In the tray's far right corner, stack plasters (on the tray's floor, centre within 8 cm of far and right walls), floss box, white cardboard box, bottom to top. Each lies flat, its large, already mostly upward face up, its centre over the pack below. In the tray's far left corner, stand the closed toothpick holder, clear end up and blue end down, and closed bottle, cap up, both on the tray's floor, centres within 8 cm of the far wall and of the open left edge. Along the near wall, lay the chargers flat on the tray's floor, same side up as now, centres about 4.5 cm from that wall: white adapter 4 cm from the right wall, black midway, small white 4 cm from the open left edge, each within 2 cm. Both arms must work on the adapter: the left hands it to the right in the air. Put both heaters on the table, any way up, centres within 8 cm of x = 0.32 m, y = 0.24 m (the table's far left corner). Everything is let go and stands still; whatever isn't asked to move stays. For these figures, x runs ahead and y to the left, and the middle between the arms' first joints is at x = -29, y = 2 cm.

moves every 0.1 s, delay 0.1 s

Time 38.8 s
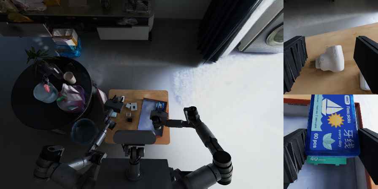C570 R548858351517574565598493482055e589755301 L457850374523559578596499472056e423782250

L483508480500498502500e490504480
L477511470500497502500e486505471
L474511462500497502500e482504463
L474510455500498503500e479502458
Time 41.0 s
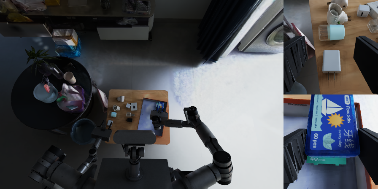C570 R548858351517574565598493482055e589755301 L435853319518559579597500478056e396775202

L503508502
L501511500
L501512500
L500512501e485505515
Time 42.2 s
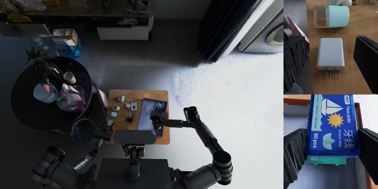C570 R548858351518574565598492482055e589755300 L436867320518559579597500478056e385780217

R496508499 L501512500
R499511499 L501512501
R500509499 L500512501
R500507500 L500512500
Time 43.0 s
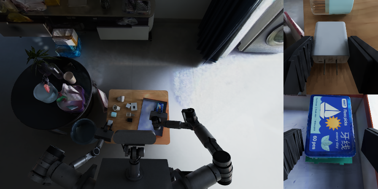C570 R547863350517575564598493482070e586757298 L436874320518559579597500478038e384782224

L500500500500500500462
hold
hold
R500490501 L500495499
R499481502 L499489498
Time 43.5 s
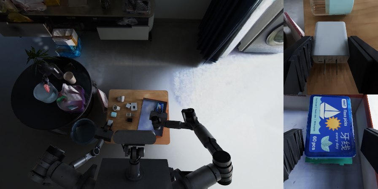C570 R547863350517575564598493482069e586757299 L436873320518559579597500477038e384782223

R493474501498504503500 L500483500
R486471497494508507500 L499480499
R480471496493510509486 L499475499
R478473496493511509486 L499472499
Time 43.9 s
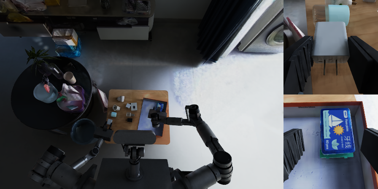C570 R543852349517580558597498475064e589751303 L436866321519559579597501477038e385780217

R476475495493511509495 L500471500e504492479
R476475495493511509500 L499471499e502492482
R476475494492511509500 L500472499
R476475494492511509500 L500475499
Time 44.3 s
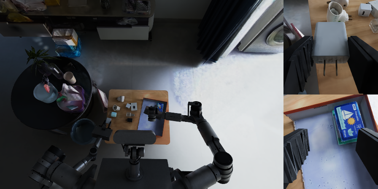C570 R533842347514587546591507459057e587747307 L436853321518559579597501477038e386777209

R479478495494509508500 L500477499
R482482496495508506500 L500479499e487497498
R490490498497504503500 L501488499e487499502
R496497500 L501497500
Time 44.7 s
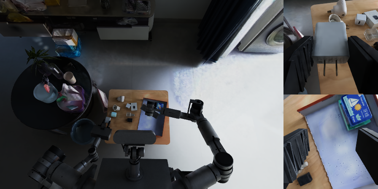C570 R525833345510592537584512447056e585743308 L436844320518559579597500478038e385775205

hold
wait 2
L512501502500503499490e502503505
L544502509500510498490e507511521
L580501518502518499490e514519542
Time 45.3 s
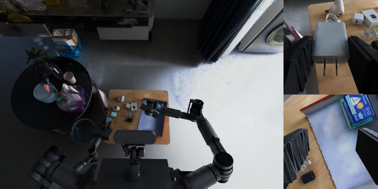C570 R524833345509592537584513447056e585743308 L440845320522559578596499474038e385776209

L604497524504525500490e521522559
L608493526506529502490e525519568
L598489526508528505490e526512571
L578489525510525508490e524505566
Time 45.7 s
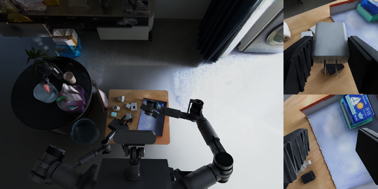C570 R524833345509592537584513447056e585743308 L482845328548556567580504440038e394783231

L555490523509519507490e519499553
L530493517506511505490e512498533
L511496508503504502490e505499513
L502499502
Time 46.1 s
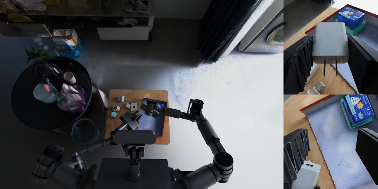C570 R524833345509592537584513447056e585743308 L502841336559554561563517424038e401784250

hold
hold
hold
R493503496496505504500e499499500
R475508489488516514500e494497501
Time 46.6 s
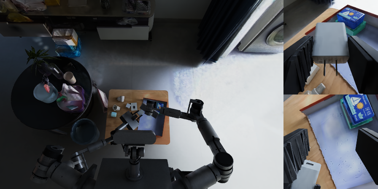C570 R524833344509593536583513445056e585743308 L502841336559553561563517424038e401784250

R461508486483524520500e490495501
R466502492486520516500e491495501
R485499498494508507500e496498500
R498499500
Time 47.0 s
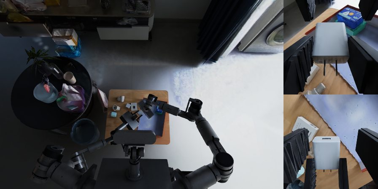C570 R512836340495598517562517423056e582742309 L502841336559553561563517424038e401784250

hold
hold
hold
R497504502501500499500
R495508504502499498500
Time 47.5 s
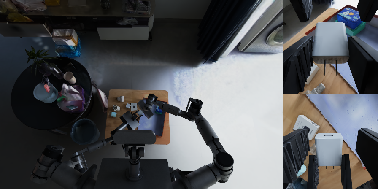C570 R511836341494598517561517423056e581742308 L502841336559553561563517424038e401784250

R496509502
R499509501
R500509501
R499509501
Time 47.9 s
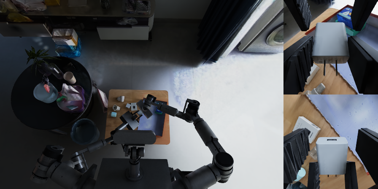C570 R510839342496598518562517423056e578743307 L502841336559553561563517424038e401784250

R499509501
R500509501
R500505500500500500460
R500502500500500500460
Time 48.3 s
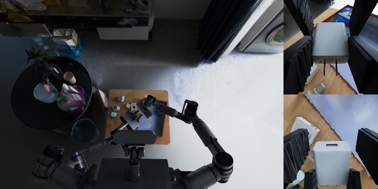C570 R510843343496598518562517424047e576744306 L503841336559553561563517424038e401784250

R500500500500500500463
R500500500500500500463
R500500500500500500463
L500500500500500500514
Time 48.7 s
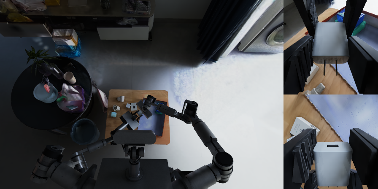C570 R510843343496598518562517424038e576744306 L503841336559553561563517424038e401784250

L500499500500500500512
R500497500 L496496496500500500507
R501494500 L493494492
R500493500 L492495491
